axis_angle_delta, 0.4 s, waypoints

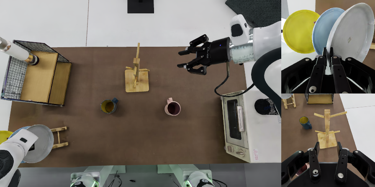R 684 -155 397, 11 70 -71, 99 -14 1, 47. L 332 562 258, -6 58 -81, 10 -80 -59, 8. Camera 479 12 882, 15 -1 -99, -2 -100 1

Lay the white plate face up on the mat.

right position: 0.0 0.0 0.0; gripper: 4.8
left position: 1.5 -15.5 -2.7; rotation: -0.95 -0.16 0.28 24.5; gripper: 0.0
